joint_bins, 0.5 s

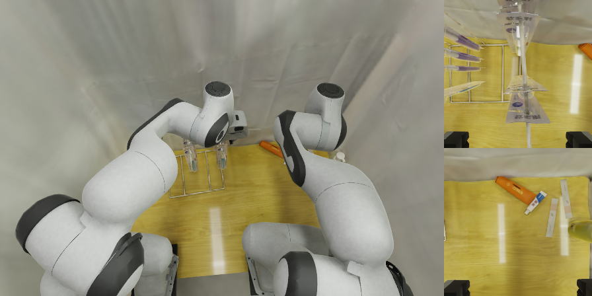R joints -7 -36 -11 -152 -8 116 31, 329 -348 347, -2 -1 -100, 3 -100 0, 78. L joints -7 -17 -29 -136 -10 120 9, 357 -54 339, -3 0 -100, 10 -100 0, 74. Camera -91 -42 1126, 48 -2 -88, -5 -100 -1

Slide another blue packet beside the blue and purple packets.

128 128 128 128 128 128 128 255 128 133 127 125 130 135 126 239
